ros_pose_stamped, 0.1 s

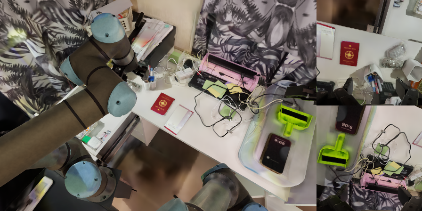R 373 -362 416, 49 2 -87, 2 100 3, 87. L 427 221 315, 32 -2 -95, 13 99 2, 76. Camera -10 20 873, 49 11 -87, 22 -98 0
right_pose: {position: {x: 0.3734, y: -0.3623, z: 0.4164}, orientation: {x: 0.014, y: 0.967, z: 0.012, w: 0.252}}
right_gripper: {position: 0.0874}
left_pose: {position: {x: 0.4274, y: 0.2209, z: 0.3153}, orientation: {x: 0.069, y: 0.984, z: 0.001, w: 0.164}}
left_gripper: {position: 0.0762}

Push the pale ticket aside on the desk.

left_pose: {position: {x: 0.4487, y: 0.1566, z: 0.2669}, orientation: {x: 0.100, y: 0.987, z: 0.002, w: 0.123}}
left_gripper: {position: 0.0686}
